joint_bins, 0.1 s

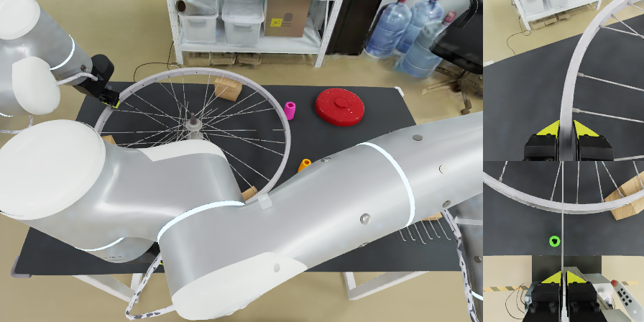R joints 21 -74 44 106 -63 1 108, 301 143 149, 4 -10 -99, 4 -99 10, 4. L joints 3 -45 15 73 31 50 22, 797 388 84, 32 -13 -94, -39 -92 0, 14. Camera 150 15 722, 56 -4 -83, -1 -100 4

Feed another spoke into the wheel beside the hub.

129 126 127 126 128 128 128 0 128 128 128 128 128 128 128 0
